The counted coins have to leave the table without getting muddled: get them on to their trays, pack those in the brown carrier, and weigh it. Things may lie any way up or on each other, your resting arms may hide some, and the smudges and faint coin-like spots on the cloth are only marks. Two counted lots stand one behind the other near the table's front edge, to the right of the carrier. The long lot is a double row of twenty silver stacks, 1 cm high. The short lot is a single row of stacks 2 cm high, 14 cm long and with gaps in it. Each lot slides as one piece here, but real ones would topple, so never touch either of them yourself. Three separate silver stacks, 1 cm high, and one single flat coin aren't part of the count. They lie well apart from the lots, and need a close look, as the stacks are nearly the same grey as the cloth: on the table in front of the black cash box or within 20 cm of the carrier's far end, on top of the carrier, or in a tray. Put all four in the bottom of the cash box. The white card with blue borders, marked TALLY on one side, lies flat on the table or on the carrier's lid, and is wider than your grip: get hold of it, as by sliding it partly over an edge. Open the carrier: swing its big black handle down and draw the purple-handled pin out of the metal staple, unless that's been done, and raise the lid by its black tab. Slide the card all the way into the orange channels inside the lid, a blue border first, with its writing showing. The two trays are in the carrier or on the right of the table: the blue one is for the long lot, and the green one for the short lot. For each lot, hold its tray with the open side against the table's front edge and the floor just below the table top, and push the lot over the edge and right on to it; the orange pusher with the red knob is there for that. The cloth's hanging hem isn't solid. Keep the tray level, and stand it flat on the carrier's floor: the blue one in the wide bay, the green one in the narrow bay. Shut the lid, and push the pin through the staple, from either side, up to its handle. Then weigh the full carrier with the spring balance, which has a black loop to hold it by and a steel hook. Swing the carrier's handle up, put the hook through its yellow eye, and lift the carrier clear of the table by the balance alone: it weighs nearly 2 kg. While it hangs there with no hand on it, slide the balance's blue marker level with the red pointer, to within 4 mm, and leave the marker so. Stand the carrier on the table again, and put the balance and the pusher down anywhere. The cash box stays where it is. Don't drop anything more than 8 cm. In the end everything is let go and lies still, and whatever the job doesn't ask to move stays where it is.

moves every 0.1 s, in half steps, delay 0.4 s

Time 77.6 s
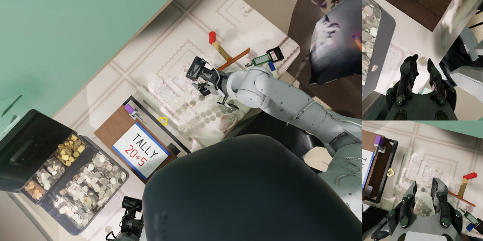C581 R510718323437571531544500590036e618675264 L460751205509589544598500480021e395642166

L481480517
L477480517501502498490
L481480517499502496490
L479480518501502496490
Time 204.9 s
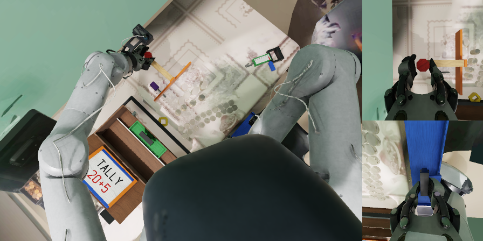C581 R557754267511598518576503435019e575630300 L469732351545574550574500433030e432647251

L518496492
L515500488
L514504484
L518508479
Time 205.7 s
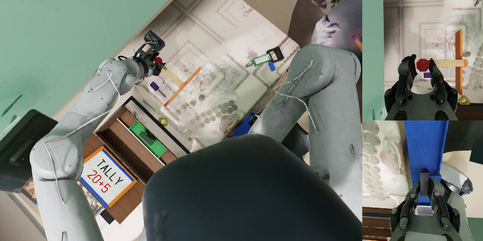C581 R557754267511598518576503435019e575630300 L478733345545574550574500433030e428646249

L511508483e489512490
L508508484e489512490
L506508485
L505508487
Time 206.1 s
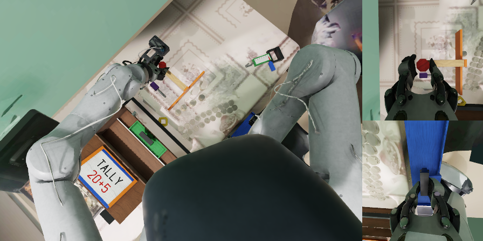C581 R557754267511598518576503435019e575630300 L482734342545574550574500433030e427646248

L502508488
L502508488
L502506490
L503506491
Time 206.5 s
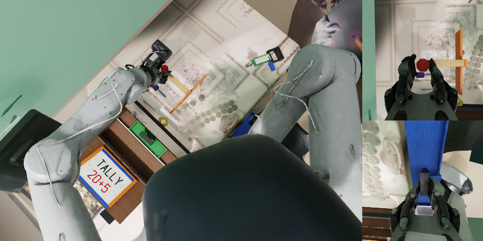C581 R557754267511598518576503435019e575630300 L484736339545574550574500433030e425647247

L502506490
L502506490
L502506490
L503506492
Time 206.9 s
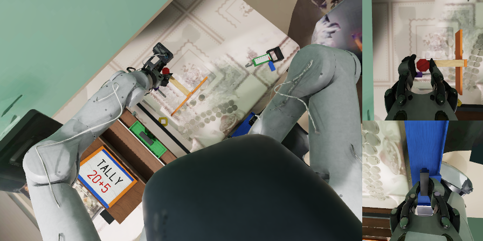C581 R557754267511598518576503435019e575630300 L485737337545574550574500433030e424648246

L502506490
L502506490
L502506490
L501506492
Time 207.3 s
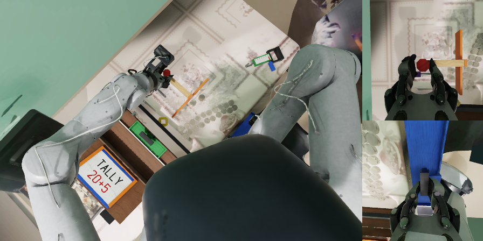C581 R557754267511598518576503435019e575630300 L486737335545574550574500433030e424648246

L500504494
L499504496
hold
hold
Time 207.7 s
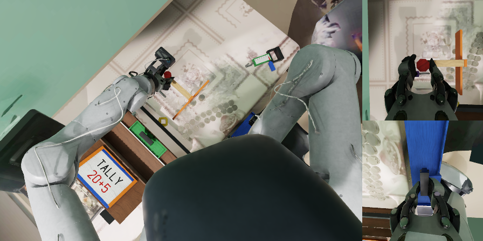C581 R557754267511598518576503435019e575630300 L487738334545574550574500433030e423648246

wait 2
R499502502 L511502500500504500490
R499502504 L523500502500510500490
R497500503498502499490 L533500502500514500490
R496500501 L533500503500514500490
R494500504 L530500505500512500490
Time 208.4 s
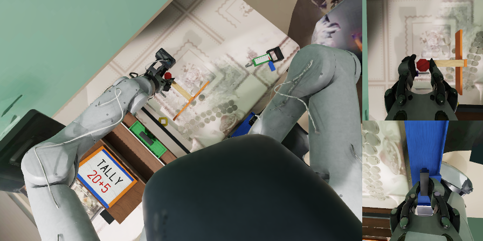C581 R557754267511598518576503435019e575630300 L487739333545574549574500433030e424648246

R496500505 L530500507500512500490
L520500503500508500490
L520500503500508500490
L525502501500512500490
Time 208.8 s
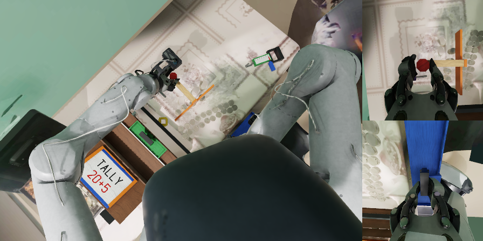C581 R557754268511598517576502435019e575630300 L493739333550574545567499426030e427649248

L533500503500514500490
L531502503498512499490
L530502505500512500490
L531502503500512500490
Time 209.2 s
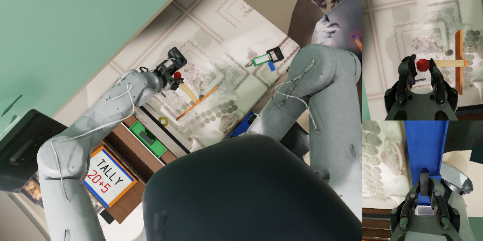C581 R556754268511598517576502435019e575630300 L497739334553574541562499422030e431649250

L521500501500508500490e518512502
L510512502e516518497
L506524502
L506530500498502499490
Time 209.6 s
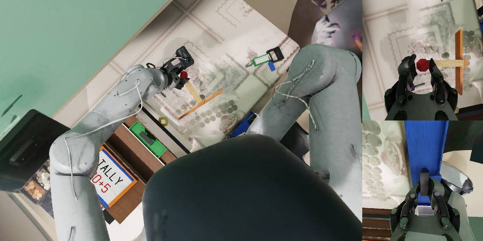C581 R556754268511598517576502435019e575630300 L503739334557574535554499416030e437650252

L505530498
L503530499
L503522499
L507514492
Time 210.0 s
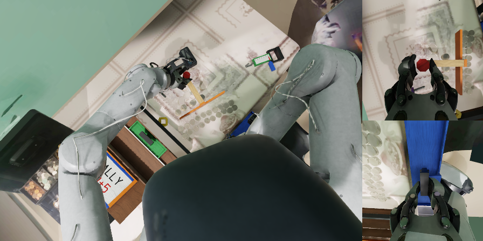C581 R556754268511598517576502435019e575630300 L505742334558574534552498415030e440653252

L509512488
L508508477500496500490
L504504472500492500490
L504498478
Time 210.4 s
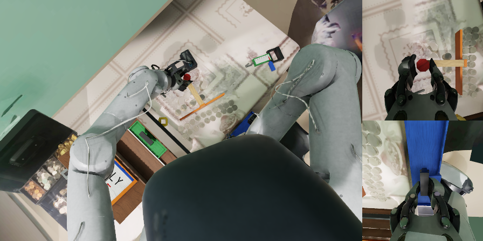C581 R556754268511598517576502435019e575630300 L506747334558574533552498414030e444657251

L501496481501492498490
L499496478500484500490
L501498475498490499490
L505496474499492497490e474510484
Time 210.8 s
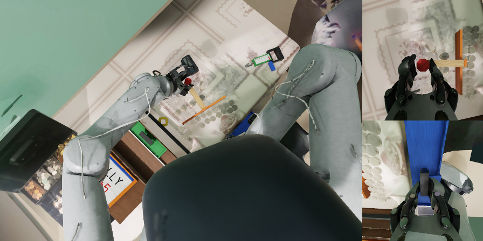C581 R556754268511598517576502435019e575630300 L507749330556575536555499416030e440657250

L499498478500488500490e473512481
L501500475498488499490
L508500473499492497490
L504500476499492497490
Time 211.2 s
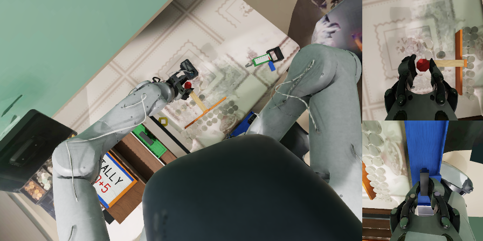C581 R556754268511598517576502435019e575630300 L506749326553574541561499421030e434657248

L503500480498492499490
L504500482498492499490
L505498487
L505500487499498497490
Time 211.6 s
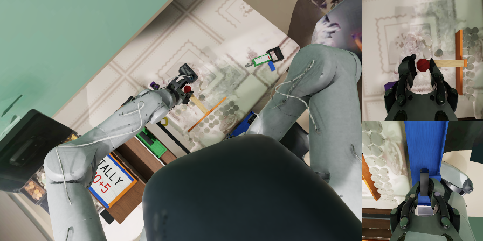C581 R556754268511598517576502435019e575630300 L506748322550574545568500426030e430658245

L502500488498496499490
L503500486498494499490
L506500485
L505500487499496497490
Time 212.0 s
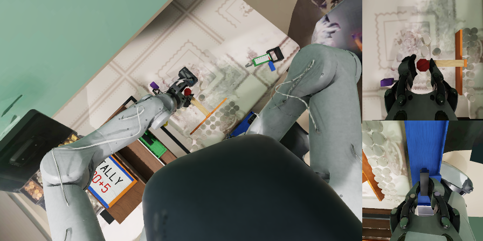C581 R556754268511598517576502435019e575630300 L506748320548574547571499430030e428659243

L502500488500494500490
L504500489
L509500488
L508502490
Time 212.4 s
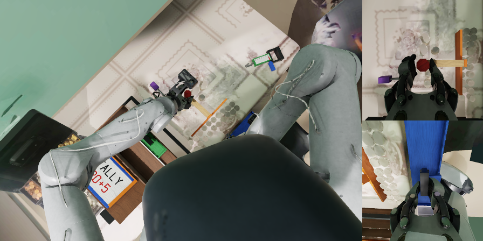C581 R556754268511598517576502435019e575630300 L506748318546574549573499432030e427659242

L508502490
L509502488
L511500487
L510502489
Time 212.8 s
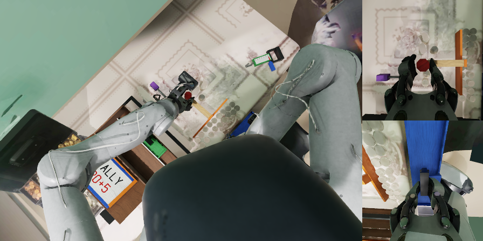C581 R556754268511598517576502435019e575630300 L506748316545574550575499434030e426659242

L507502492
L504502495
L504500495
L504500495
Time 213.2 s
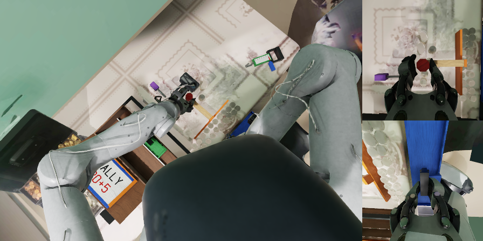C581 R556754268511598517576502435019e575630300 L508748315545574550575499434030e426660242

L504500495
hold
hold
hold
hold
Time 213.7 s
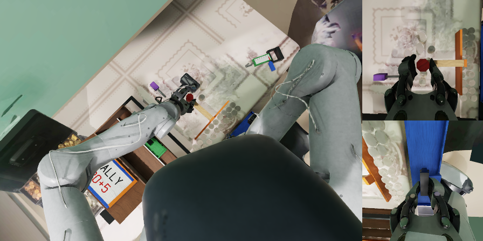C581 R556754268511598517576502435019e575630300 L508748314545574550575499434030e426660242

hold
R492500497501502498490 L507502494
R487500495 L512502490
R489502494 L518502485
R495502496 L521500482
L524498481
L527500480
L527500478
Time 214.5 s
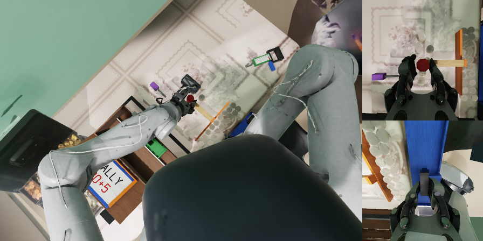C581 R555754268513598517575502434019e574630300 L509749313545574550575499434030e426660241

L527500478
L527500478
L527498478
L518500485
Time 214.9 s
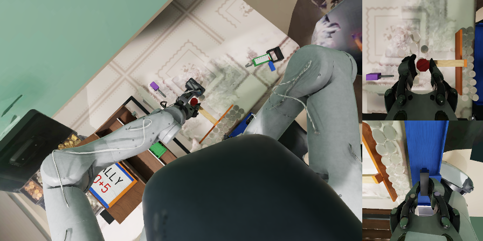C581 R555754267513598517575502434019e573631300 L513749310545574550575499434030e427661241

L516500487e503512492
L515500488e503514492
L517498487
L515498488
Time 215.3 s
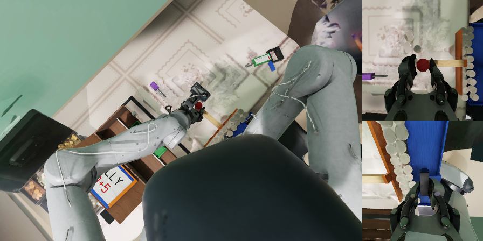C581 R555754267513598517575502434019e573631300 L517749306545574550575499434030e428662241

L517498489
L517498489
L514500490
L512500491
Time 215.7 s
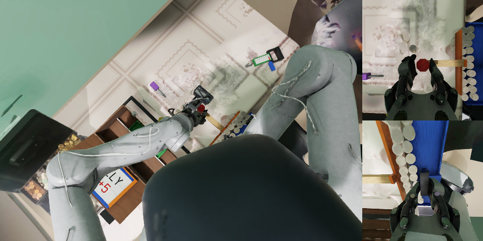C581 R555754267513598517575502434019e573631300 L520749303545574550575499434030e429664240

L510500491
L512498491
L511498493
L511500493
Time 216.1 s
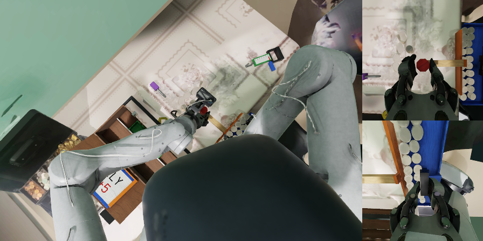C581 R555754267513598517575502434019e573631300 L522749302545574550575499434030e430665240

L509500493
L509500493
L512500491
L512500491
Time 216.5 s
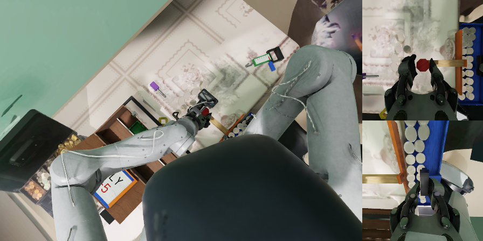C581 R555754267513598517575502434019e573631300 L523748300545574550575499434030e430665241

L512500491
L512498491
L511498493
L512498491
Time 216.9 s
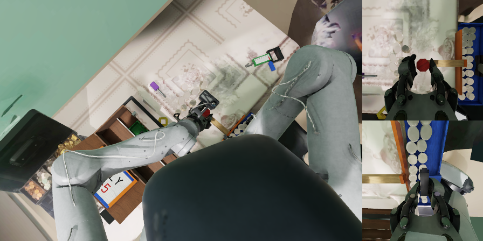C581 R555754267512598517575502434019e573631300 L525749299545574550575499434030e431665241

L509500493
L508500495
L506500496
L505500498
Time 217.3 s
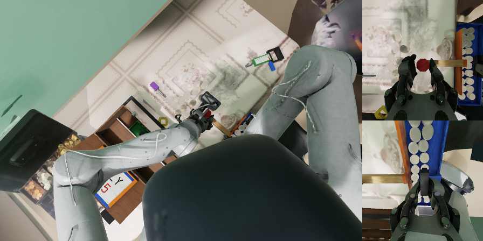C581 R555754267512598517575502434019e573631300 L526749298544574550575499434030e431666241

L505500498
L505498498
L505498498
L505500498
L504500499
L504500499
L503500499
L503498497
L503498497
L503500499
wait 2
L493498508
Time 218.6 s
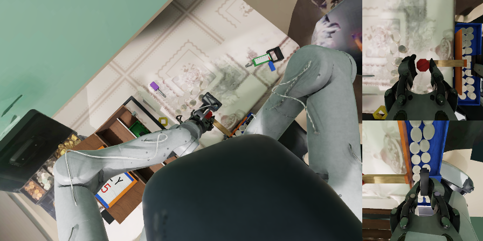C581 R555754267512598517575502434019e573631300 L527749297545574550575499434030e432666241

L484496515
L477494523
L472492530
L474490529
L477488528
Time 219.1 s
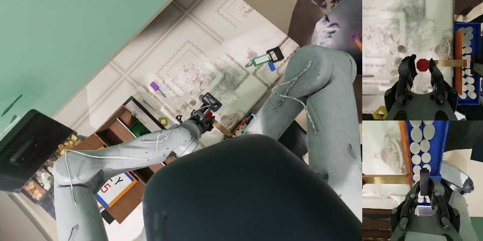C581 R555754267512598517575502434019e573631300 L526749297545574549574498433030e431666241

L478488524
L480490520
L482490519
L483490517
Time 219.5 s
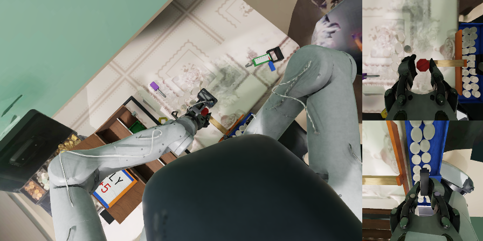C581 R555754267512598517575502434019e573631300 L522748301546574549574498433030e429664241

L483490517
L486490516
L488490515
L488490515e494502493
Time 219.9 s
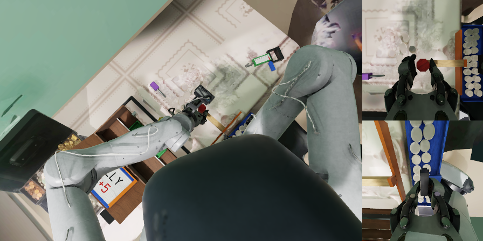C581 R555754267512598517575502434019e573631300 L520746303546574549574498433030e428663241

L489492513e494502493
L490494511
L490494509
L489494513
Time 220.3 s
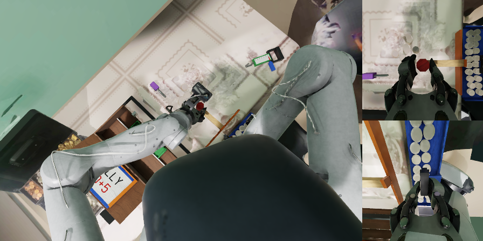C581 R555754267512598517575502434019e573631300 L518745305545574549574499433030e427662241

L489492513
L487492512
L487492512
L491490512
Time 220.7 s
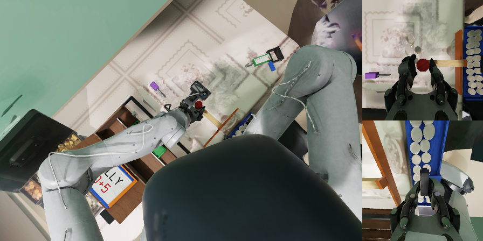C581 R555754267512598517575502434019e573631300 L517744306545574549574498433030e426662240

L491490512
L491492514
L492494510
L493496508
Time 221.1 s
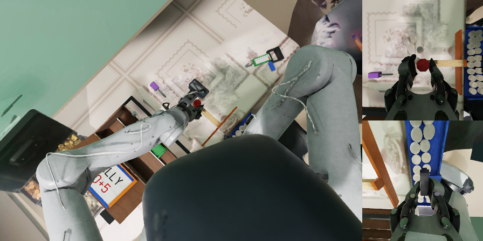C581 R555754267512598517575502434019e573631300 L515743307545574549574499433030e425661240

L493496506
L495496507
L495496507
L498496506
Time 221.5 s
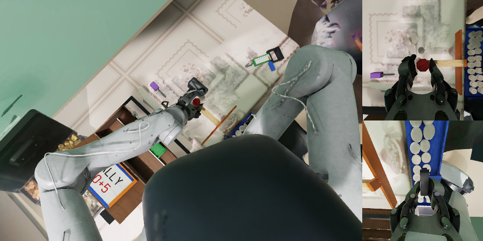C581 R555754267512598517575502434019e573631300 L514742308545574549574498433030e425660240

L498496506
L496496505
L498496506
L495498507
L495498507
L495498507
L498496506
L498496506
R503496499 L490494516
R503492497 L483492524
R506490496 L476490530
R508492496 L474490529
R508492496 L475490527
R508492496 L475490527
R508492496 L477490528
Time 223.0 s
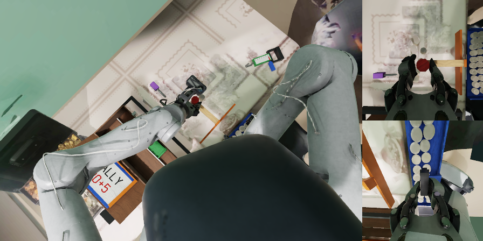C581 R555753267512598517575502434019e574630300 L513741311546574549574498433030e424660240

R507494498 L484492522
R504490499 L482492521
R502484501 L479492522
R502480501 L474490529
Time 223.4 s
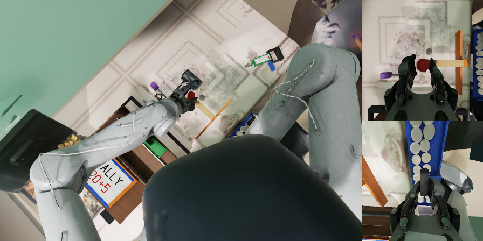C581 R555752266512598517575502434019e574629300 L509740315546574549574498433030e423658241

R499478502499498497490 L476490530e497502497
R499480502 L477490528e497504497
R499480504 L476492525
R499480502 L476494525
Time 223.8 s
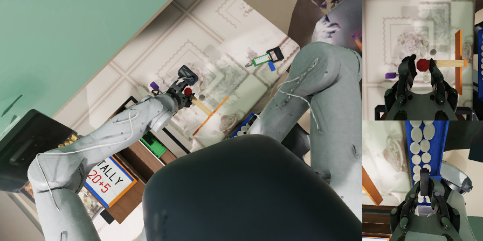C581 R556749266512598517575502434019e575627300 L506739318546574549574498433030e423657241

R502486501 L482494519
R493488506500498500490 L484492522
R490488511500496500490 L484492522
R482488515499494502490 L477490528
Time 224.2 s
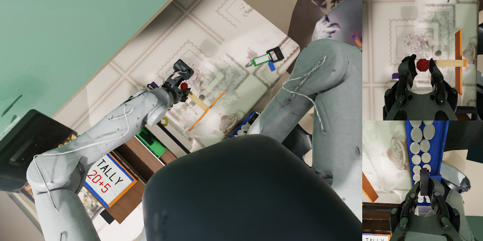C581 R555745267513598517576501435019e576623299 L502737323546574549574498433030e423657241

R484488515500494500490 L480488527
R483486517500494500490 L480488527
R483486517500494500490 L481488527
R481488517500494500490 L479490528
